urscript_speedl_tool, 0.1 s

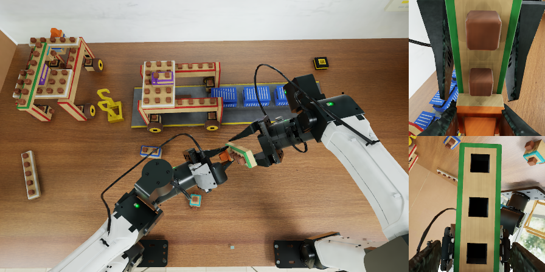R 76 563 182, -84 53 -14, 40 41 -82, 54. L 45 563 166, 87 15 48, 39 40 -83, 30. Camera 785, -1 93 36, 100 1 0

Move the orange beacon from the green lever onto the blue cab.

speedl(in_tool([0.000, 0.000, 0.000, 0.00, 0.00, 0.00]), a=5) # right
rq_move(121) # right
speedl(in_tool([0.000, 0.000, 0.000, 0.00, 0.00, 0.00]), a=5) # left
rq_move(255) # left
